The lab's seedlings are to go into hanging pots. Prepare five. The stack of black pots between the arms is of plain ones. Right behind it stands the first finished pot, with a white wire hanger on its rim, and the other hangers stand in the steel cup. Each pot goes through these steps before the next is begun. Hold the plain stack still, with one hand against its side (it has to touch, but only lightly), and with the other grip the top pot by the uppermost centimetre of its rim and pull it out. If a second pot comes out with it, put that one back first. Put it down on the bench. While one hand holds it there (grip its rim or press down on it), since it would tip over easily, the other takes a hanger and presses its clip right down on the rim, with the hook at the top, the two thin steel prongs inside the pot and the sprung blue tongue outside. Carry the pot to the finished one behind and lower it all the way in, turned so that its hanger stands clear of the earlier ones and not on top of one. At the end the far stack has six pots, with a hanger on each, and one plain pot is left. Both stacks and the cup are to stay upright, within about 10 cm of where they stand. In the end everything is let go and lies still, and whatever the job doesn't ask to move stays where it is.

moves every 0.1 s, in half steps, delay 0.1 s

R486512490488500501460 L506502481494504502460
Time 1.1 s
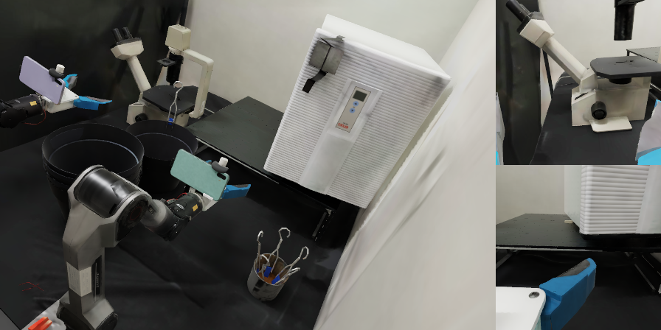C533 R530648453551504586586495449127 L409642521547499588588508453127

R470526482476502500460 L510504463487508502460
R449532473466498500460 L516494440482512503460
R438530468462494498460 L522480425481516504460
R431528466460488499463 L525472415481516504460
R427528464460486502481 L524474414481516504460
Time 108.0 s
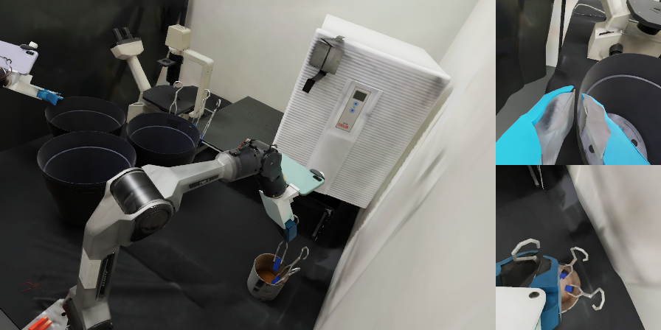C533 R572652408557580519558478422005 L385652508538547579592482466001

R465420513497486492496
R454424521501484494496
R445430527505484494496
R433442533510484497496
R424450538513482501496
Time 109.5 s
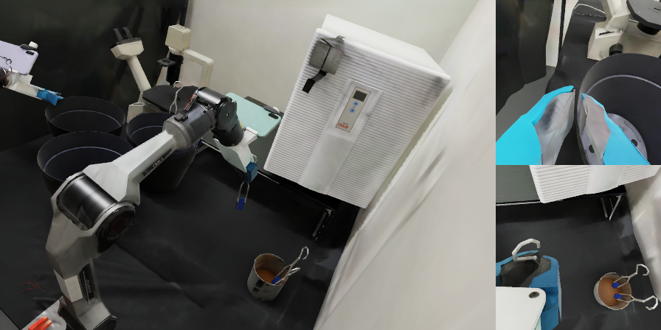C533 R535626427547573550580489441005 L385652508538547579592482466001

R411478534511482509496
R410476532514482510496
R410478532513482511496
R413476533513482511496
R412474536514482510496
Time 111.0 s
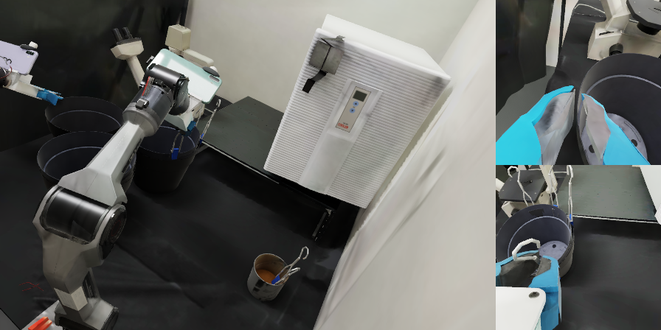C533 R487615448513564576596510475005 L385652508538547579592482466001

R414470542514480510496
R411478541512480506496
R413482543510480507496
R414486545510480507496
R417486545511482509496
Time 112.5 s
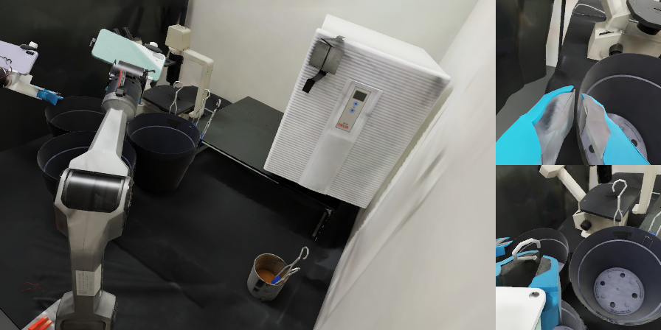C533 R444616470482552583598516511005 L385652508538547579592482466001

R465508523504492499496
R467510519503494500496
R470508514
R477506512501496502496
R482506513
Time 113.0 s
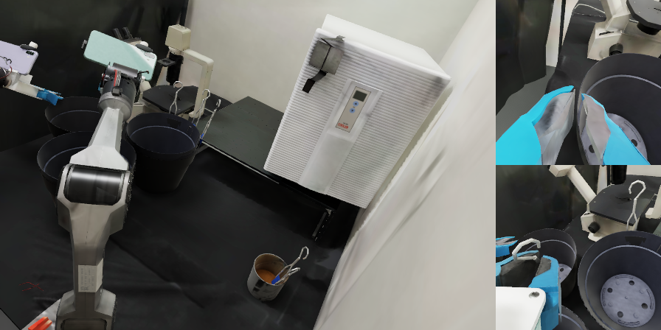C533 R438619473479551583598514516005 L385652508538547579592482466001

R482506513503496500496
R482504513
R483500510
R486500508
R489500505
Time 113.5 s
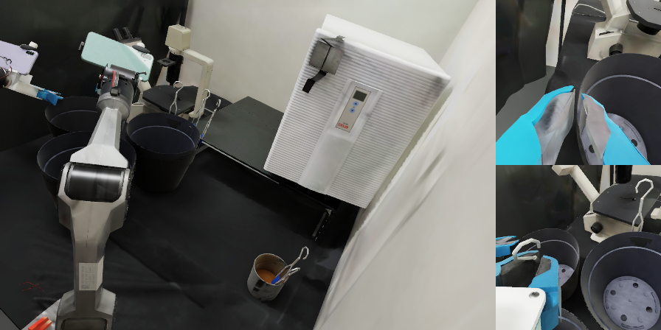C533 R436621475478551583597514517005 L385652508538547579592482466001

R493500505
R495500503
R496500505
R496498505
R495496503
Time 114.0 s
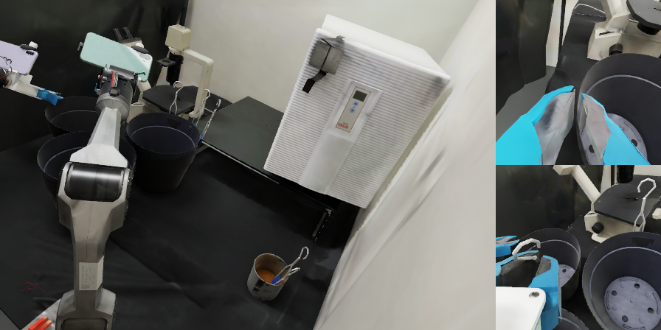C533 R435621475477551583597514518005 L385652508538547579592482466001

R497498502
hold
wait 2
R504506502497500500496
R510512503
R513518501494502499496
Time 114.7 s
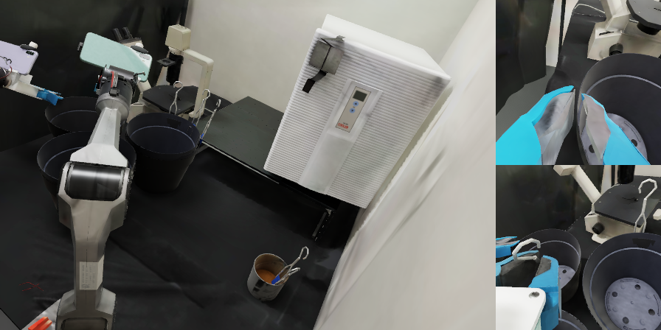C533 R434621475477551583597514518005 L385652508538547579592482466001

R512520496493502500496
R514518495493502500496
R514522495493502500496
R513526493493502500496
R511528492493502500496
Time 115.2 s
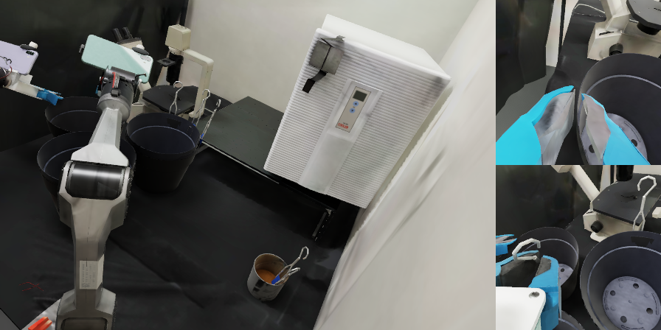C533 R435623476478552582597513518005 L385652508538547579592482466001

R513526491493502500496
R516520491493504500496
R514510492
R511506495
R511506495
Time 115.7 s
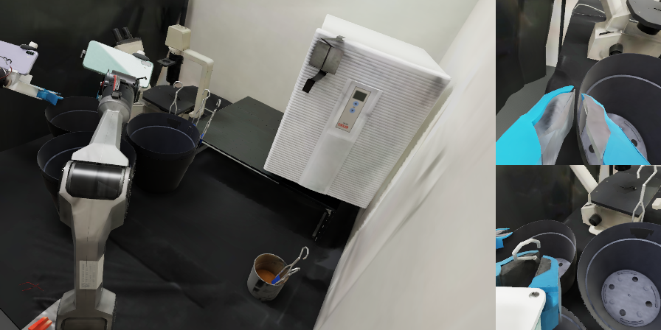C533 R436627475478555581598514517005 L385652508538547579592482466001

R510504493
R511506495
R511506495
R508504494
R507502495
R502500496
R502500496
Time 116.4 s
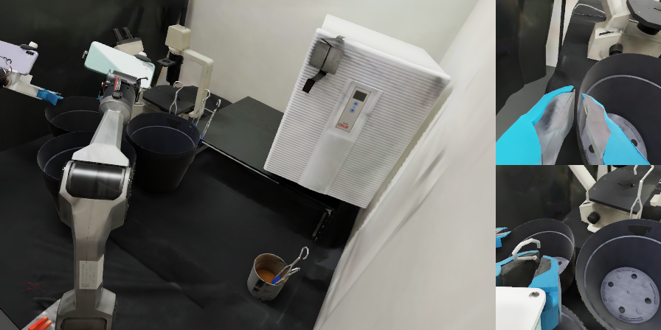C533 R437628475479556580598515516005 L385652508538547579592482466001

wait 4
R500506500
R500512503497498500496
R497526502494498499496
R495538503490498497496
R494562499488496497496
R493578493485496496496
R494584492484496494496
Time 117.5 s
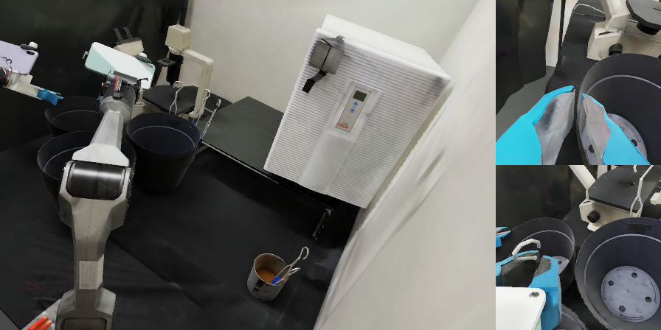C533 R437629474479557580598515515005 L385652508539547579592482466001

R496580491484496494496
R493584487481496494496
R494592485478494494496
R494596485477494495496
R494600482475494493496
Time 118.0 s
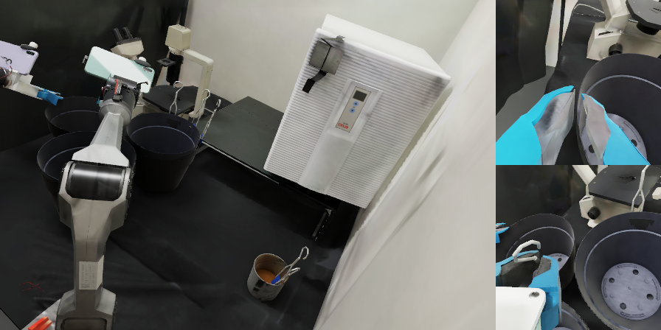C533 R437631474478557579598515515005 L385652508539547579592482466001

R494602482475496493496
R495608479473496493496
R494612477473494493496
R494614475470494492496
R494612475470494492496
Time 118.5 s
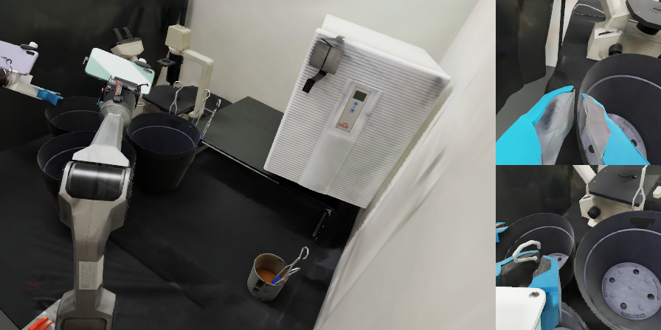C533 R437632474478557579598516515005 L385652508539547579592482466001

R494608475471494491496
R495604476473494493496
R494604477473494493496
R494604477473494493496
R495604476473494493496
R495604476473494493496
R495604476473494493496
R495604476473494493496
R494574485481496494496
R493544493489496495496
R492524499496498498496
R491512501499498498538
R492496506504498499538
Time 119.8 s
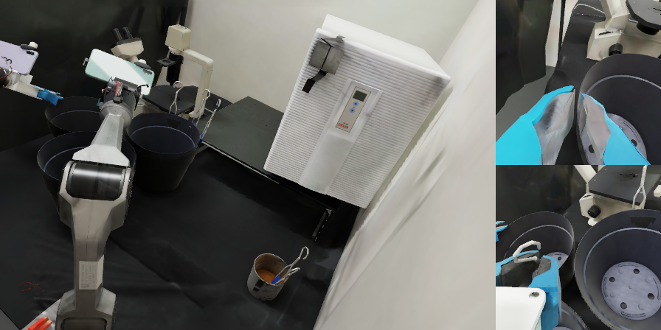C533 R437633474478557579598515516010 L385652508539547579592482466001

R490486490504494499526
R488474477504490499506
R497468458504488499500
R505472445503490500500
R519484440503490500500
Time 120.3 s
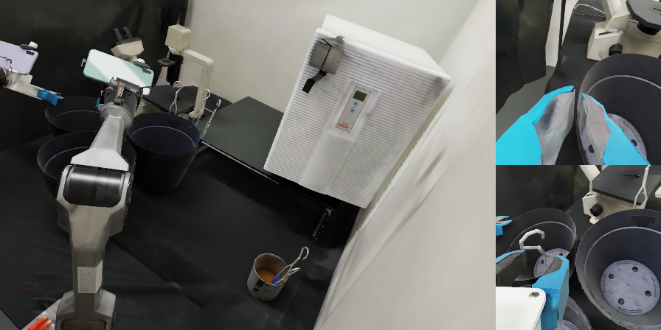C533 R438631469476557578597513520041 L385652508539547579592482466001

R527492439502490499500
R539500445502492499500 L486494505501498504500
R545504450500494497500 L474488509499498508500
R551508458 L461466518503496510500
R555510463500494497500 L451442528507496513500
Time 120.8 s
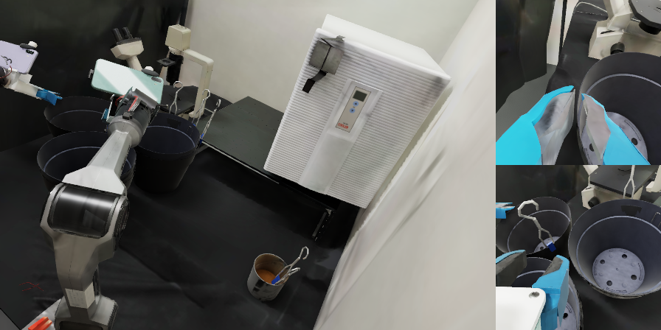C533 R447630456474558577596511524041 L384652507538550578593482467001

R556512468 L452418532510494510500
R557514469 L456392539514492510500
R552514473502496499500 L469364539518492502500
R548514478 L481344538523490494500
R526506489 L490362534525492490500
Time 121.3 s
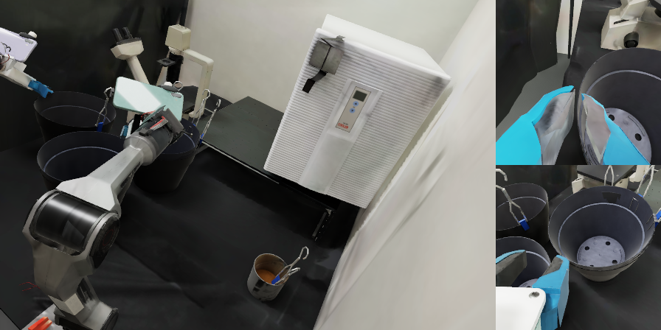C533 R461634448474559577596510525041 L376647508532558575594490468001

R515504494 L493376532525492490500
R519506492502494503500 L500372527522494489500
R531514485503494500500 L506352525522494486500
R531514485503494500500 L509344526524494485500
R530522483503494500500 L517338520526494484500
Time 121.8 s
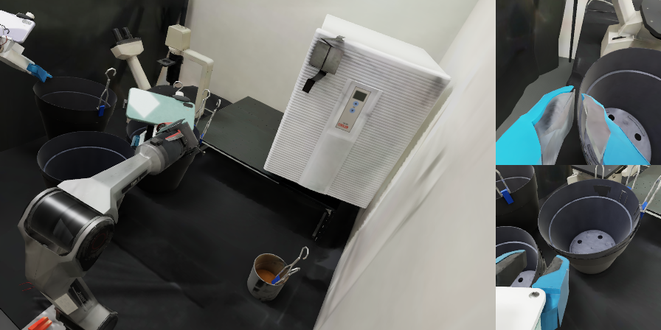C533 R469637445473559576596509527041 L376635510531558576595488470001

R530524483504494502500 L524338517523494484500
R526524484502494503500 L525346514523496484500
R516528484502490503500 L530346511523496481500
R510536483502490503500 L535344507523498481500
R505538487502490503500 L535356507523498481500
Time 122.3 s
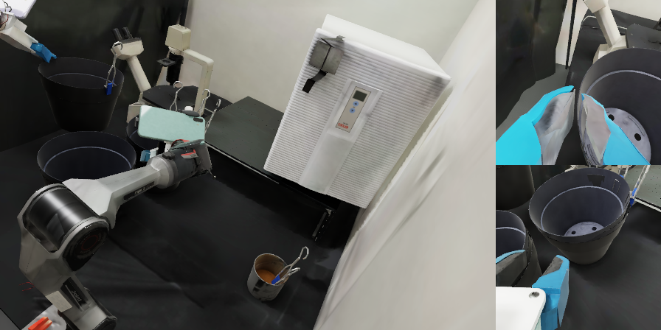C533 R476642440471558576595508530041 L380619510532555577595484472001

R498550484502488506500 L542358504523500481500
R493560480502486506500 L550362501523500481500
R486572478500484507500 L564368496523502481500
R483576476500482507500 L571374493523504481500
R481574477501484509500 L577382494524506483500
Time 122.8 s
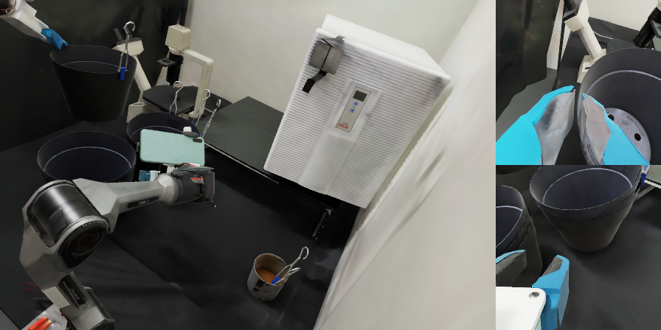C533 R477654434465558574592509537041 L390606509536553577593480470001

R479572478501484509500 L579388493526506484500
R476572480501484509500 L583394492526506484500
R473572480501484509500 L583398492526508484500
R469572481501486509500 L582400491524508483500
R466570480501486509500 L583400489524508483500
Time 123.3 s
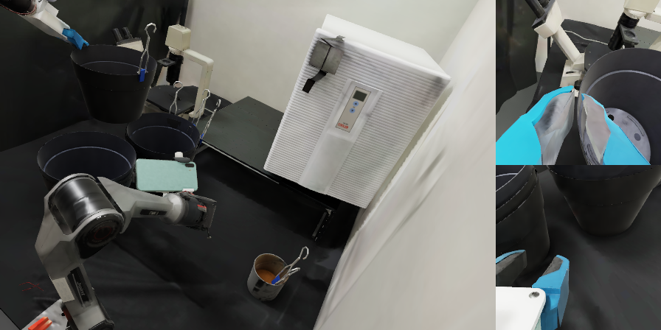C533 R473669428455557569587512547041 L406601506540551576592481465001

R463562482500486510500 L584400487525506480500
R461554484497488510500 L586402485525506480500
R473532493499494508500 L586402485524506478500
R483516500500498507500 L586404485524508478500
R492506506 L584406484524508478500
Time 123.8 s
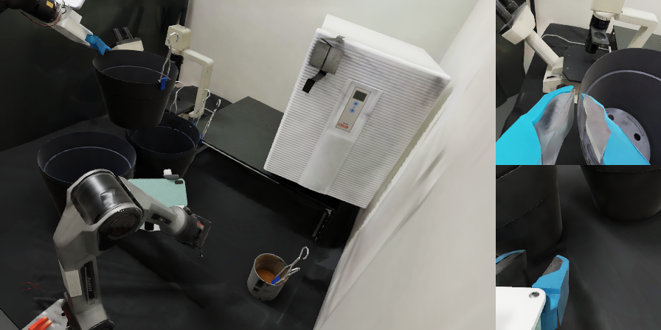C533 R467680423448556564583515554041 L423599503543548576590482460001

R493504507 L583410482524508478500
R492504506 L558410488524506478500
R493504505 L551412488523506481500
R495504503 L549410489523506481500
R497502502 L552410490523508481500
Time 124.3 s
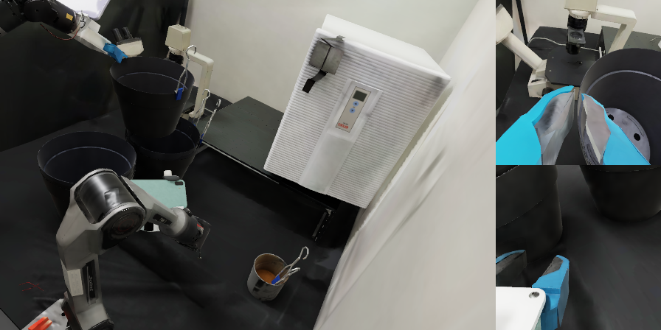C533 R466680423447555565583517553041 L435600500545546576589485457001

L543412489522506479500
L536414489520506480500
L533412491520506480500
L531414492520508480500
L529414492519508479500
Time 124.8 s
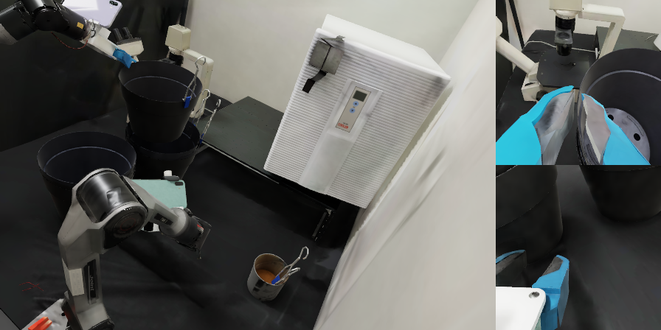C533 R466680424447554565583517553041 L442601498545545577588488455001

L529414492519508479500
L530414491519508479500
L530414491518508480500
L525414494518508480500
L519414496518506480500
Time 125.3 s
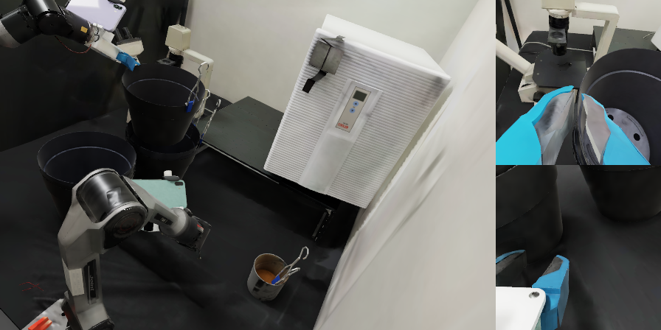C533 R466680424447554565583517553041 L445602497546545577588490453001

L514412495518506480500
L513410493518506480500
L511412495516506478500
L512412496516506478500
L509418496515506480500
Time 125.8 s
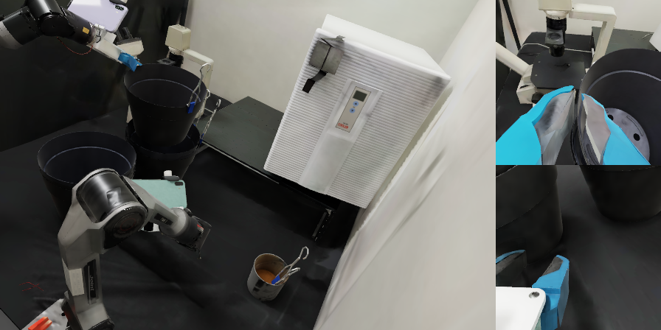C533 R466680424447554565583517553041 L446601497547543577587490452001

L505432497513504483500
L500452497509502489500
L500476497504500495500
hold
L503508500
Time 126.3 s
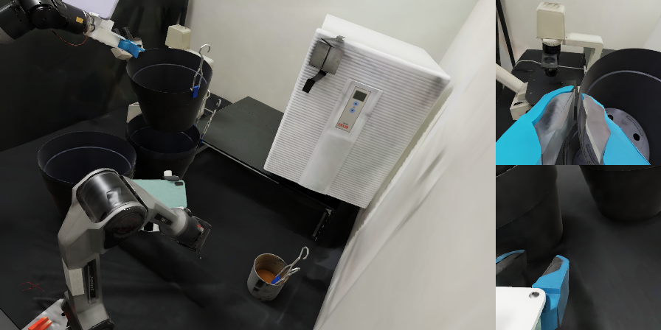C533 R466680424447554565583517553041 L447589497552533579585485450001

L502520503
L502522503
L502518503
L502514503
L501510502
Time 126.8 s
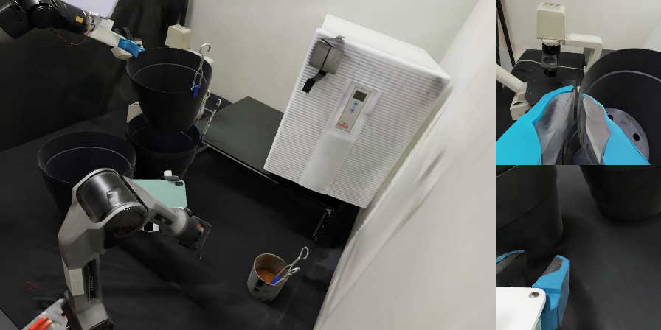C533 R466680424447554565583517553041 L447590497552534579585486450001

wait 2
L500496500
L500496500
L497494500
L500496500
L500496500
L500496500
L492512496498494501500
L484530492497488502500
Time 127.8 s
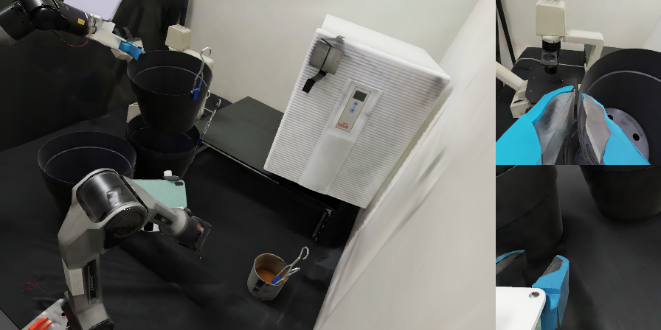C533 R466680424447554565583517553041 L447592497551535579586486450001

L486554488493484505500
L490566485492482506500
L497570490490484503500
L499574496488484501500
L500576500488486501500
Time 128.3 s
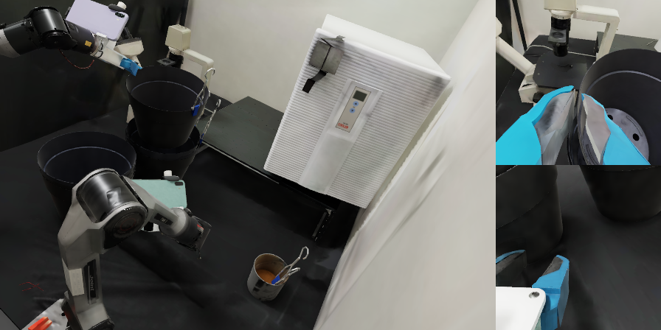C533 R466680424447554565583517553041 L447605495541541581591489459001

L502576503488486501500
L506580505488488501500
L512582506487490502500
L514584510490492503500
L512584516491492504500
